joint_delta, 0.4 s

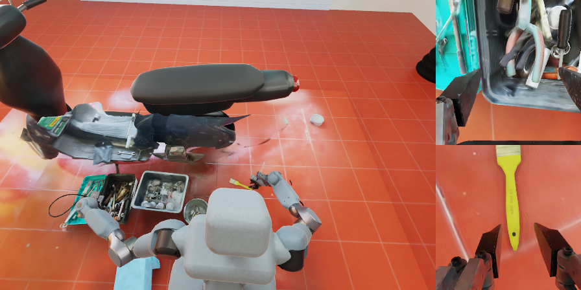R joints -32 58 -20 57 -1 -17 -50, 500 -181 61, 15 42 -90, 94 -35 0, 35. L joints 71 -46 -80 -53 42 30 63, 201 840 177, 15 28 -95, 5 -96 -28, 75. Camera -81 41 1512, 54 4 -84, 7 -100 1

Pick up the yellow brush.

R509551487415487543522499 L500500500500500500500501
